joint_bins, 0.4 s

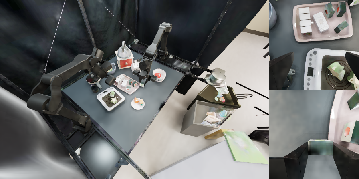R joints 5 110 76 -34 -1 -3, -64 -42 44, -7 36 -93, 98 19 1, 33. L joints 27 81 66 -51 11 24, 94 157 148, -3 -45 -89, -100 6 0, 86. Camera -358 434 676, 38 -48 -79, -78 -63 1

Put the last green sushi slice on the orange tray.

106 135 165 120 121 110 78 128 128 128 128 128 128 255
